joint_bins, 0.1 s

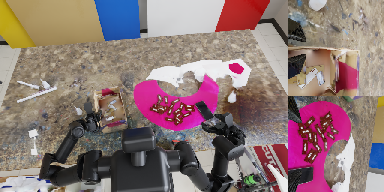R joints 23 -25 -71 -151 4 74 95, 268 -446 259, 75 31 -59, 38 -92 1, 95. L joints 3 58 2 -132 105 42 66, 456 308 116, 70 9 -71, 15 -99 3, 29. Camera -141 -31 1329, 50 -2 -87, -9 -100 -2

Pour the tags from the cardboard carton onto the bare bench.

128 128 128 128 128 128 128 255 128 128 127 129 127 128 128 77
